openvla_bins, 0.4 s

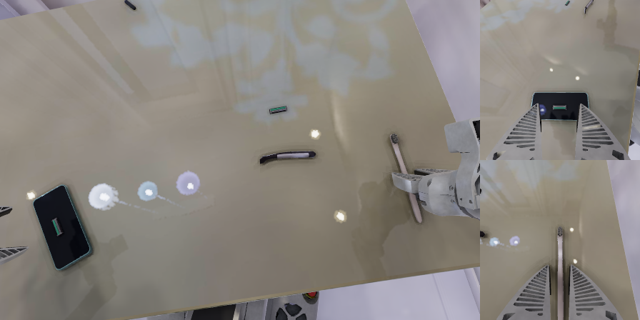R 321 31 545, 5 -5 100, 99 -16 -5, 35. L -403 125 500, 47 -4 88, 54 81 -25, 71. Camera 580, -10 -29 -95

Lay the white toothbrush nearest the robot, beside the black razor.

127 132 125 128 128 128 74 128 128 128 128 128 128 153
